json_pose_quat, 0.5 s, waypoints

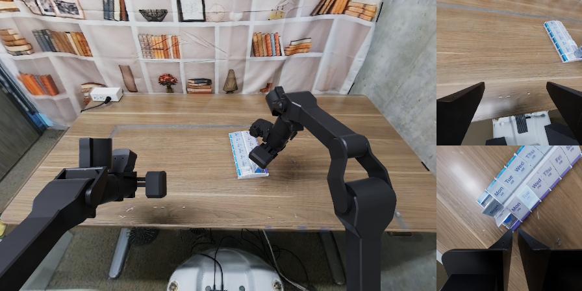R 463 -151 99, 17 14 -98, 72 -69 2, 7. L 336 213 149, 63 -24 -74, -15 -97 19, 86. Camera 0 17 632, 70 -1 -72, -2 -100 -1
{"right": {"position": [0.463, -0.151, 0.099], "rotation": [0.032, -0.914, -0.392, -0.105], "gripper": 0.007}, "left": {"position": [0.336, 0.213, 0.149], "rotation": [0.113, 0.932, -0.037, 0.342], "gripper": 0.086}}

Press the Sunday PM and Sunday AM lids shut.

{"right": {"position": [0.462, -0.132, 0.100], "rotation": [0.027, -0.963, -0.252, -0.096], "gripper": 0.008}, "left": {"position": [0.336, 0.212, 0.149]}}
